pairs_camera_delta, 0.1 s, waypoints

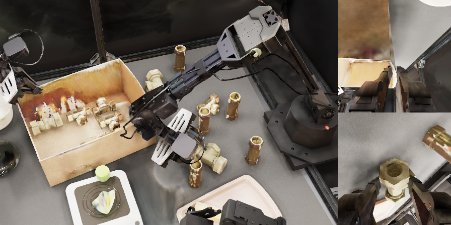R 72 102 1198, 66 44 61, 51 -86 7, 40. L -342 -63 1213, 60 21 77, -47 -69 55, 6. Camera 1022, 0 -63 -77

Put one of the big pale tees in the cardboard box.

R: position x=+0 y=-6 z=-3 rotation rx=+0.0 ry=+0.4 rz=+0.5 grip=-40 | L: position x=-3 y=+5 z=+4 rotation rx=-0.4 ry=-0.1 rz=+0.8 grip=-6
